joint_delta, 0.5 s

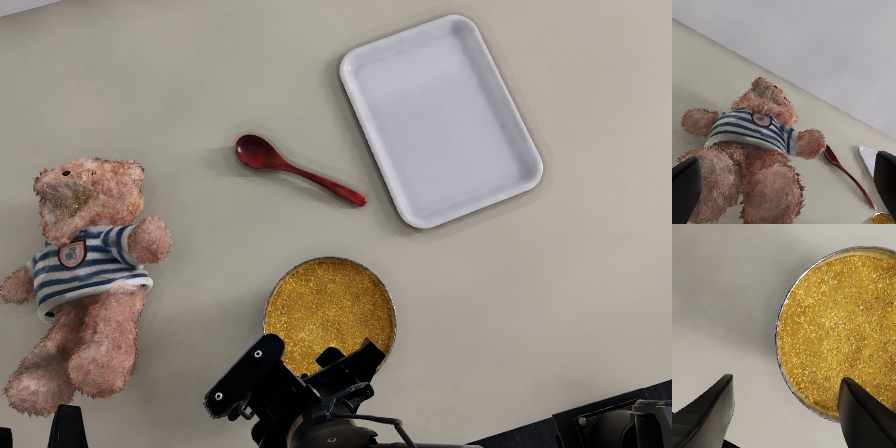R joints 75 97 -64 -20 53 55, 147 20 130, 29 8 -95, 50 -86 8, 60. L joints 3 -2 1 -35 23 1, 177 260 192, 95 -17 -25, 0 -83 56, 99. Camera 153 -9 798, 22 -7 -97, -27 -96 1

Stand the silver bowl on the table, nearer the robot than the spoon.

R505490492487500509501 L500500500500500500501
